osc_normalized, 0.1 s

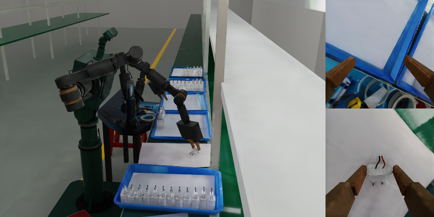R 596 -243 41, 34 3 -94, 63 -75 20, 38. L 356 431 81, 50 3 -86, 51 -82 27, 72. Camera 591 -1836 836, -10 93 -34, 99 11 0

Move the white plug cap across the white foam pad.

[0.000, 0.000, 0.000, 0.000, 0.000, 0.000, 0.20, 0.000, 0.000, 0.000, 0.000, 0.000, 0.000, -1.00]
